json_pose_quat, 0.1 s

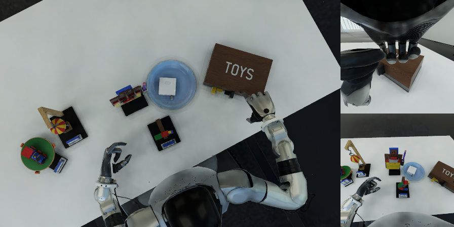R 175 -307 92, 13 22 -97, -98 18 -9, 81, tips -15 -45 139, -19 -144 131, 5 -76 88, 19 -80 86, 30 -85 75. L 202 122 118, 2 -99 10, 100 3 6, 32, tips -3 74 135, -5 120 135, 7 79 84, 22 81 85, 36 82 77. Camera 183 -22 1339, 6 -3 -100, -40 -92 0
{"right": {"position": [0.175, -0.307, 0.092], "rotation": [0.122, -0.640, 0.758, 0.042], "gripper": 0.081, "thumb": [-0.015, -0.045, 0.139], "index": [-0.019, -0.144, 0.131], "middle": [0.005, -0.076, 0.088], "ring": [0.019, -0.080, 0.086], "little": [0.030, -0.085, 0.075]}, "left": {"position": [0.202, 0.122, 0.118], "rotation": [0.548, 0.483, 0.464, -0.501], "gripper": 0.032, "thumb": [-0.003, 0.074, 0.135], "index": [-0.005, 0.120, 0.135], "middle": [0.007, 0.079, 0.084], "ring": [0.022, 0.081, 0.085], "little": [0.036, 0.082, 0.077]}}

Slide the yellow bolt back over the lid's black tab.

{"right": {"position": [0.189, -0.281, 0.094], "rotation": [0.072, -0.705, 0.706, 0.010], "gripper": 0.084, "index": [-0.018, -0.143, 0.131]}, "left": {"rotation": [0.548, 0.483, 0.463, -0.502], "gripper": 0.036, "thumb": [-0.003, 0.075, 0.135], "index": [-0.005, 0.119, 0.134]}}
